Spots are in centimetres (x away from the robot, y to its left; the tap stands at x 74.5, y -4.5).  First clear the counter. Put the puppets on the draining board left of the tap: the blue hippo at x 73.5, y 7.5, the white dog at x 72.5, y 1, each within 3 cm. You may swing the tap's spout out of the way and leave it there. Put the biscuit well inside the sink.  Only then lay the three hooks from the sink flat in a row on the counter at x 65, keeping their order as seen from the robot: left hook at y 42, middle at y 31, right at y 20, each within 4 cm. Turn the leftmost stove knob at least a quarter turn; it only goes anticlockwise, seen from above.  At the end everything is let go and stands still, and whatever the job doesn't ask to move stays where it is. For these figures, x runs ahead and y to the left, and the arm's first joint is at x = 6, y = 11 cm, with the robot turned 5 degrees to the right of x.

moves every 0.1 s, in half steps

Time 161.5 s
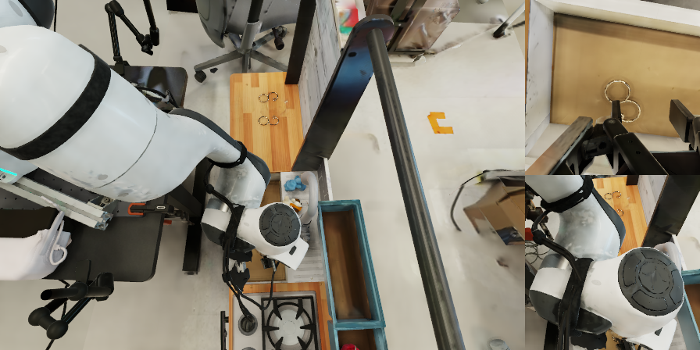C571 R496693259492600500479498598050e429540286

R530524462497486502500
R522512473497490502500
R517504479497492502500
R514502481497492502500
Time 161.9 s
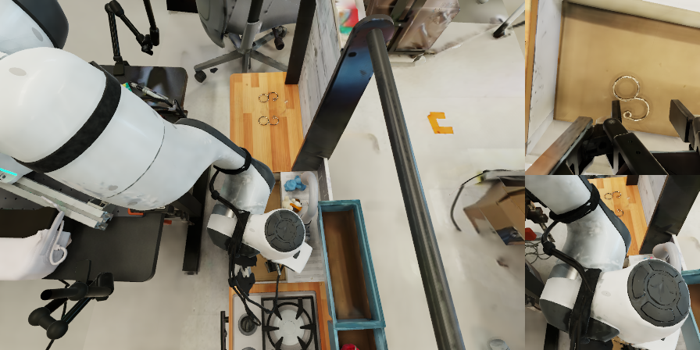C571 R498695258492600500477498597050e429544285

R511500480497492502500
R508500480497492502500
R508502483497494502500
R505502487
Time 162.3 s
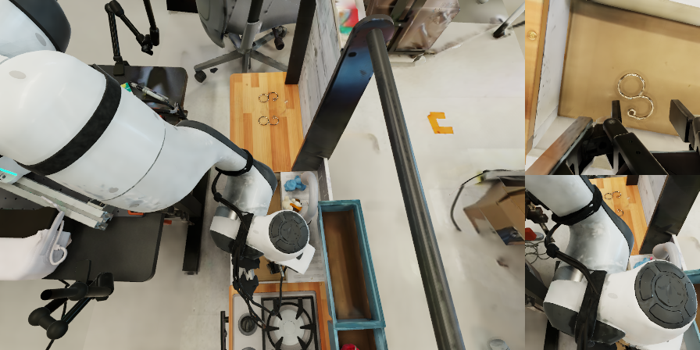C571 R499695256491600499474499597050e430545284

R502502492
R499502496
hold
hold
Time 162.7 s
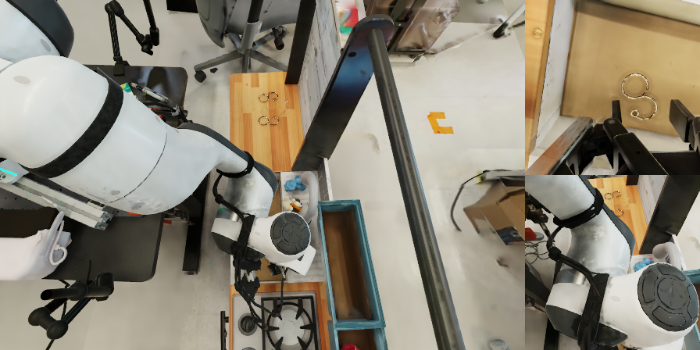C571 R500695255491600498474499596050e430546284

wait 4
R498516501
R496532498
R493558497
R495578496
R499578496
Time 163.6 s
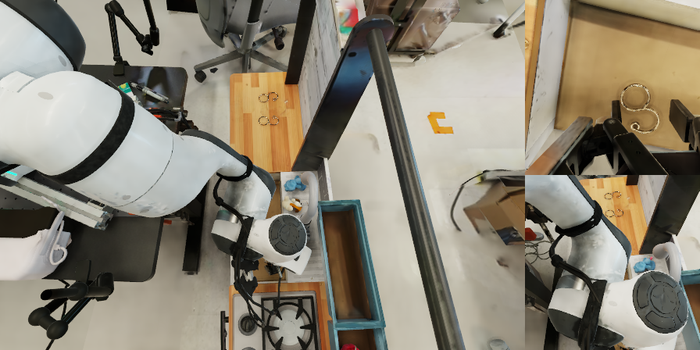C571 R497702255489599498474499596050e430551284

R505570494
R510554493
R514540493500500493500
R514532493500500493500
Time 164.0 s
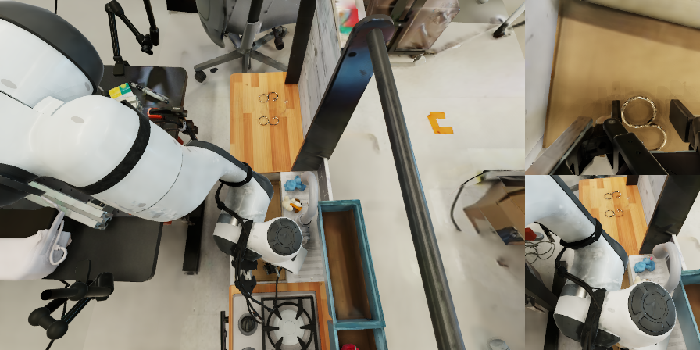C571 R496709255488599498473499596050e430558284

R513528494500502493500
R513522494500502493500
R511516495501502494500
R511510495
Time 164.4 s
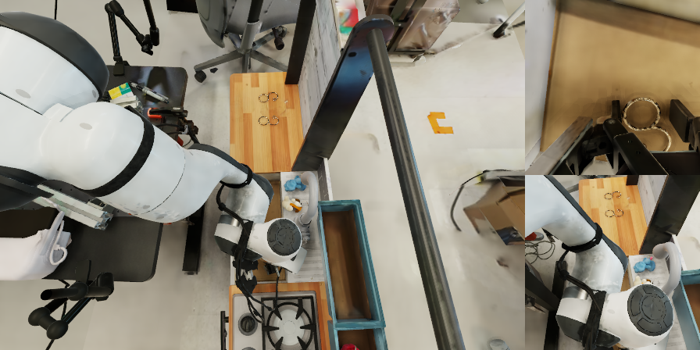C571 R497712255489599498473499596050e430561284

R509508496
R507506495
R505506497
R501506497499502496460
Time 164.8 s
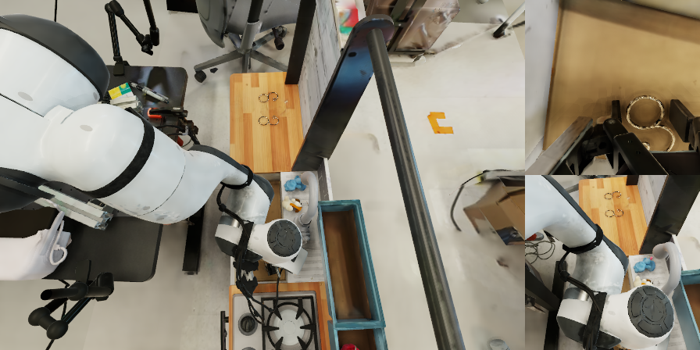C571 R498712254490599498473500596049e430561284

R496508501501502497460
R492508503501500497460
R489508502501500497464
R489508502501500497465
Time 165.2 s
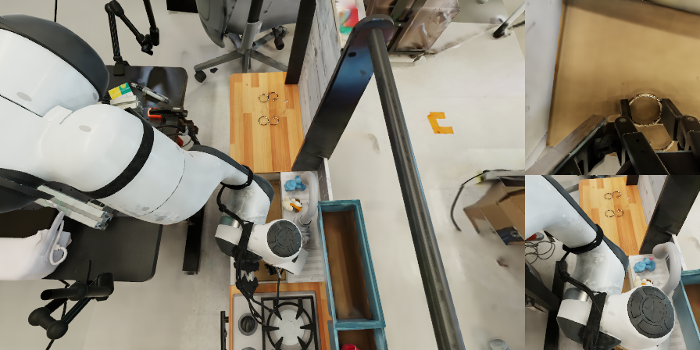C571 R498711254491600497474500596035e430561284

R488508503502500499465
R489494505502500499465
R489480505
R490460507
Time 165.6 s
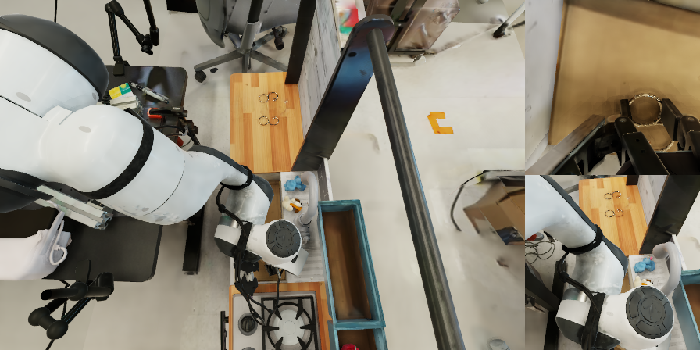C571 R499711254492600497474501596035e430560283

R491440508
R494434509
R492434510
R491448511
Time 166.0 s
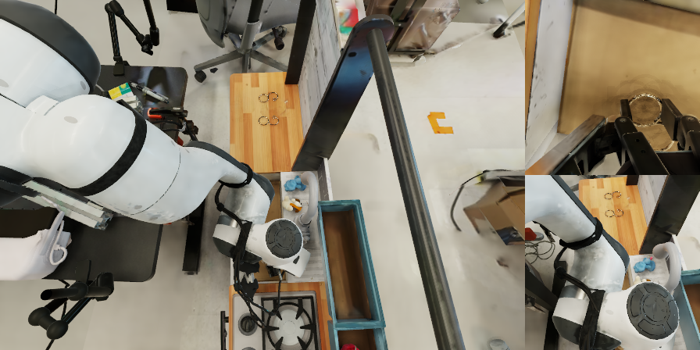C571 R500706253493600497474501597035e430556283

R485464513
R485474513
R485478513
R489480512
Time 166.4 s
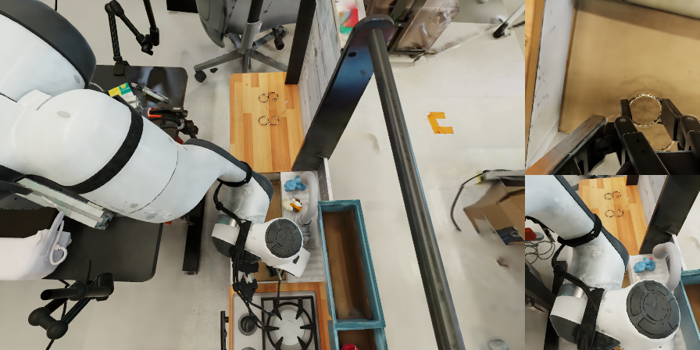C571 R499705253492600497474501597035e430554283

R491478511
R492478510
R495484506
R495490503
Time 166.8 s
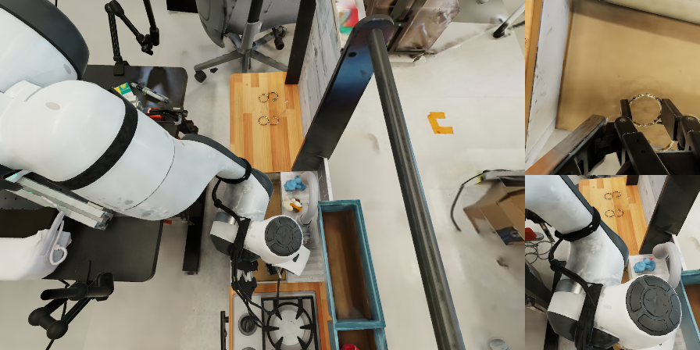C571 R498702255492600498474500596035e430551283

R496498501
R497502499
R499504498
R502504499
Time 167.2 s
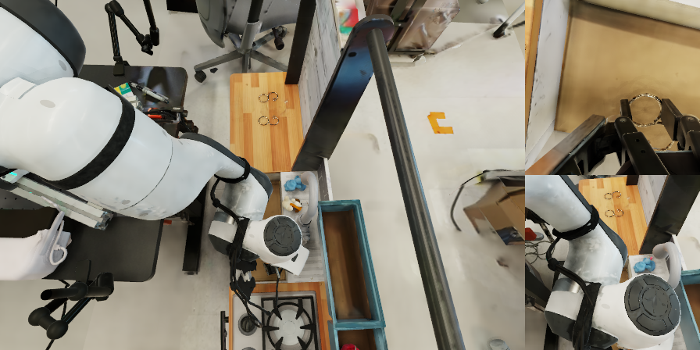C571 R497702255491600498474499596035e430550283

R503504498
R504504499
R504504499
R504504499
R503504498
R503504498
R504488499
R504470502
R499458523500506500490
R489448544498512501490
R470438584498520501490
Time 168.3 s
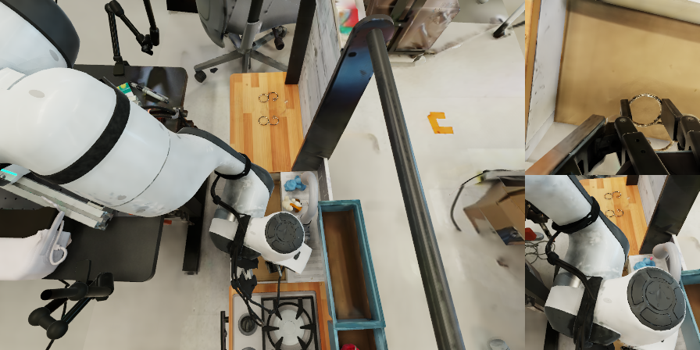C571 R499698257492600499475499597035e430547285

R455432618498528501490
R455428650497532499490
R456426666496536498490
R464430670495540493490
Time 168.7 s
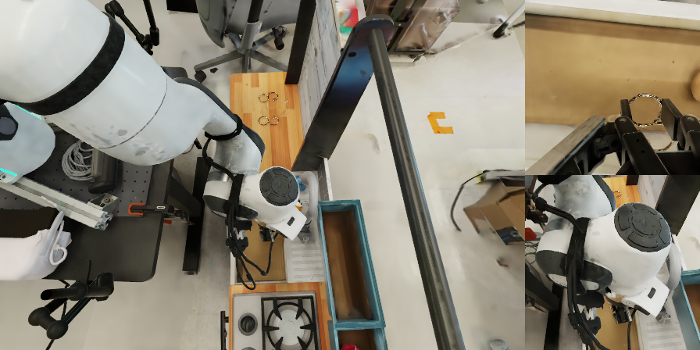C571 R496691279492600500488499599035e430536295

R471434666496544491490
R479440660495544489490
R486444653495544489490
R493450645495546489490
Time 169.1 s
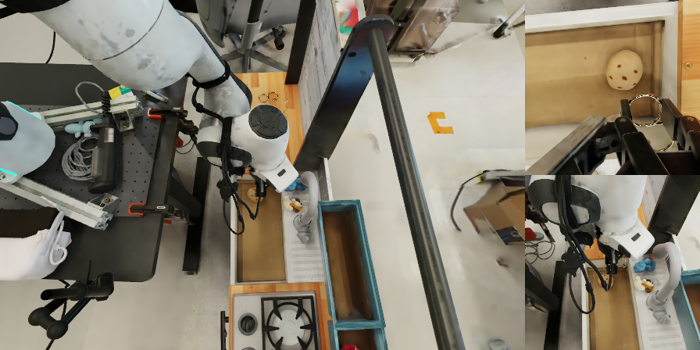C571 R495684307497600500506500600035e430527310

R500454641494548487490
R503466621495538489490
R505476606495530489490
R507494578498524489490
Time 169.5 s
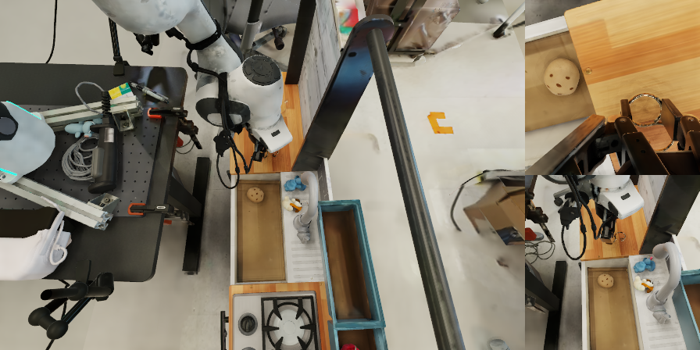C571 R496681329501600500521500598035e428525324

R510510556498524489490
R508528526499518491490
R508544504497514492490
R509548492497510495490
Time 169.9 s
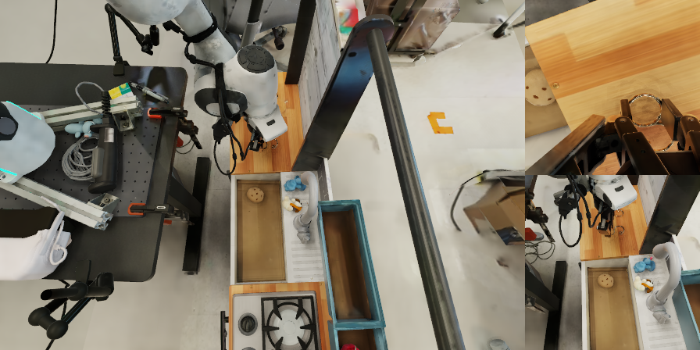C571 R496683335503600500526500596035e428526329

R515544490497510495490
R517530493497508495490
R518518495498508494490
R517508496498508494490
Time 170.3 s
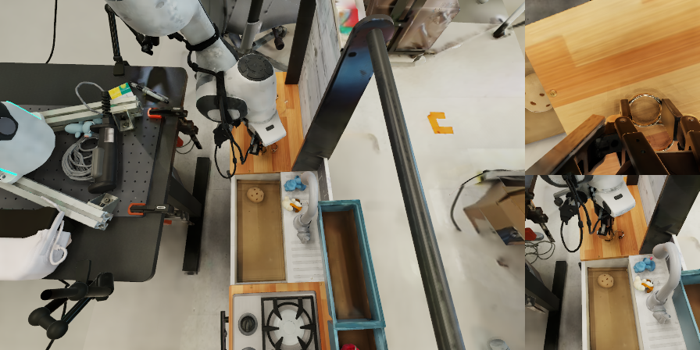C571 R496688335503600499527500596035e429530329

R517504496499508496490
R514502495499508496516
R514504495498508497516
R509504496498506497516
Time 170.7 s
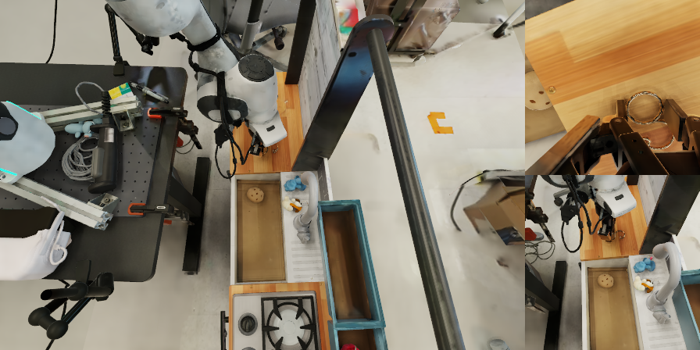C571 R497687334504600499529500596046e429530329

R506504498498504497508
R503504501
hold
hold
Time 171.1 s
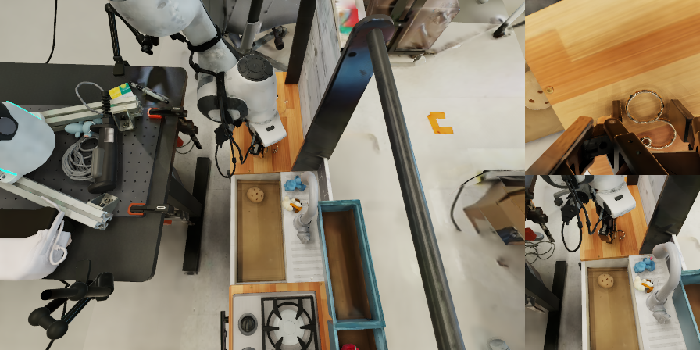C571 R498688334505600498530500595050e429531331

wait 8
R497480499
R496460501
R497436492500502493500
R495418482498504487500
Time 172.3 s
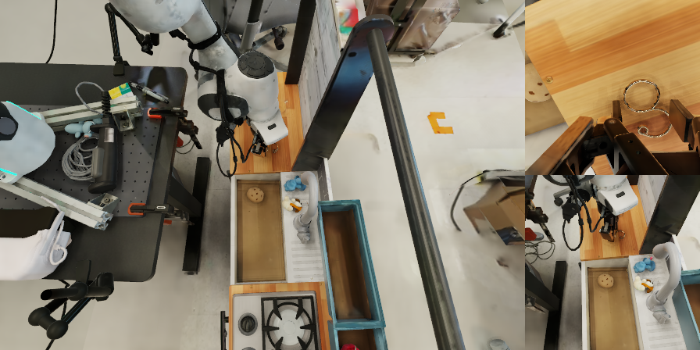C571 R500685334508600498531499595050e428529330

R485418457496504481500
R476428437495506479500
R466442397497508485500
R462452366500512490500
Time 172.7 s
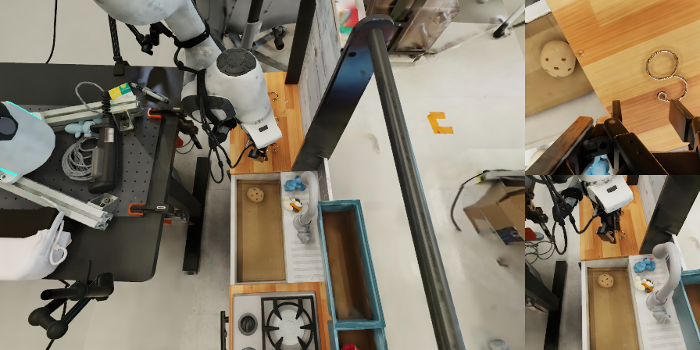C571 R500677324519598495535498594050e426522327

R461458340508516497500
R463460326513518501500
R466460327517518503500
R470462332517516503500
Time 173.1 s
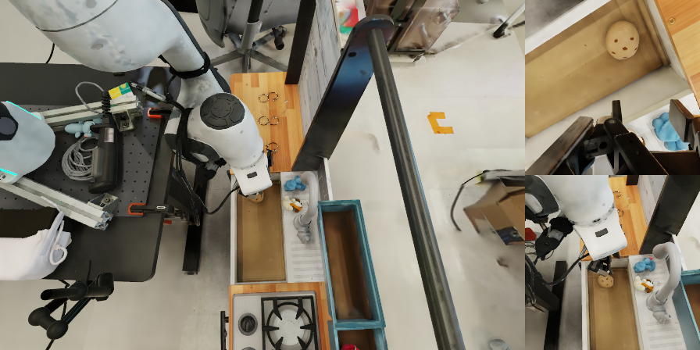C571 R497673295520598497547494588050e425518307

R470464339515512504500
R469470345516510506500
R472472349516510506500
R480474347516512506500
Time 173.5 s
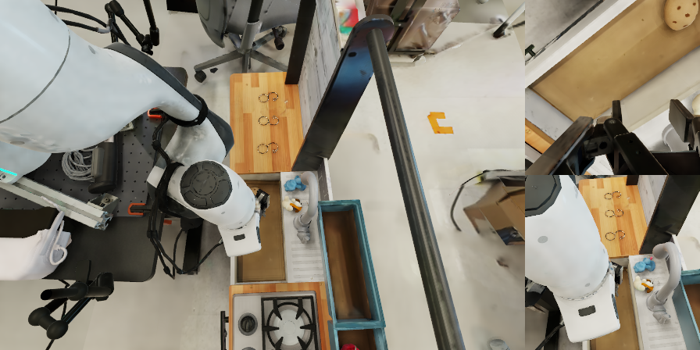C571 R493671268518598501556489582050e420516286

R485478343516514506500
R487482344517516508500
R491488341511514509500
R494498339506512513500
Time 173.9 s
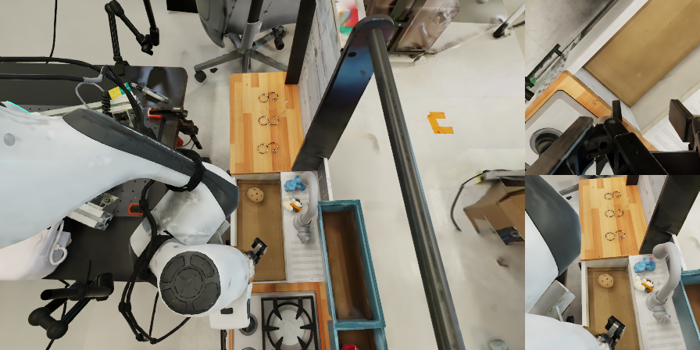C571 R489667241515599505566486574050e414517273

R496510342500514517500
R496522342495514521500
R498532363494516523500
R500538379493518525500
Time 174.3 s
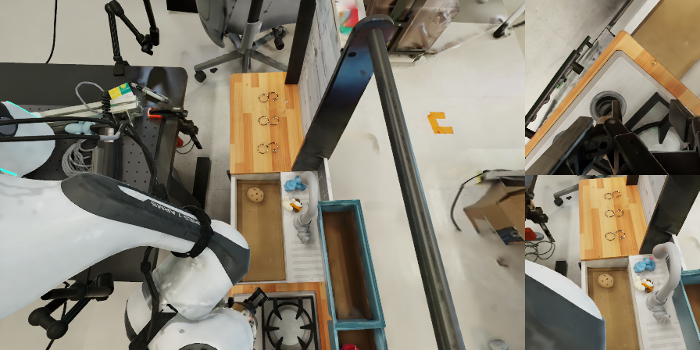C571 R487668218507600503573493568050e414524268

R504554415494512519500
R509566443495506513500
R507570468497502509500
R505570482497500507500
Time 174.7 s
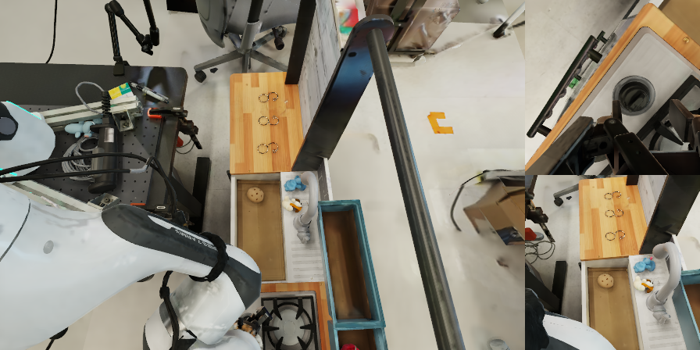C571 R487676210503600501577497564050e417534266

R501556487497500507500
R502544489
R502526489
R500514490
